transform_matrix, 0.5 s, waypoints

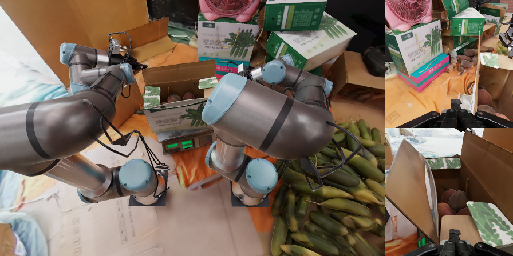R 394 -91 374, 2 81 -59, 100 -3 0, 0. L 482 248 448, 36 -72 -59, -89 -45 0, 0. Camera -198 5 1128, 47 3 -88, 1 -100 -2
right matrix: 0.016 1.000 0.024 0.394 0.586 -0.029 0.810 -0.091 0.810 0.001 -0.586 0.374; gripper: 0.000
left matrix: 0.266 -0.893 0.363 0.482 -0.529 -0.450 -0.719 0.248 0.806 -0.001 -0.592 0.448; gripper: 0.000

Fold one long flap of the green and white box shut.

right matrix: 0.016 1.000 0.023 0.394 0.586 -0.028 0.810 -0.091 0.810 0.000 -0.586 0.374
left matrix: 0.268 -0.893 0.362 0.450 -0.528 -0.450 -0.720 0.237 0.806 0.002 -0.592 0.430
